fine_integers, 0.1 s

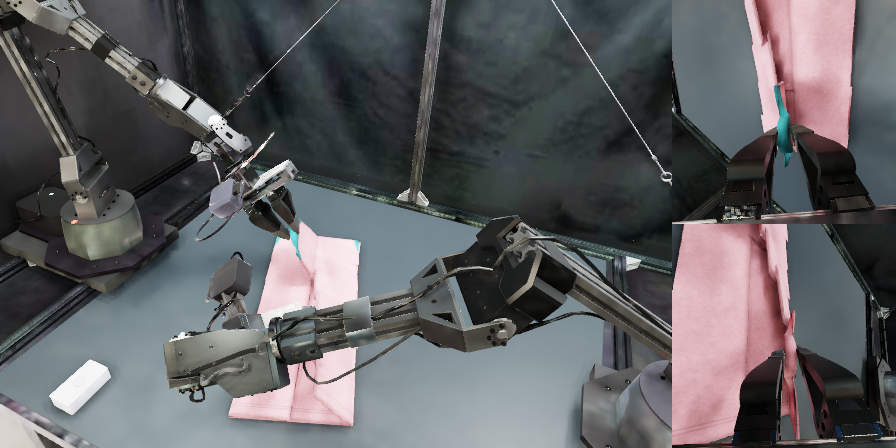R -77 -5 72, 81 -19 -56, 29 -69 66, 11. L 112 131 95, 0 -64 -77, -27 74 -61, 11. Camera -472 -222 588, 74 34 -57, 43 -90 2
-7697,-548,7179,22558,8086,10674,1144,11217,13075,9549,3918,-28461,10259,1147

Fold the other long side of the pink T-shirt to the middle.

-7414,14,7809,22764,8013,10706,0,11309,13660,8306,4237,-28518,9941,0
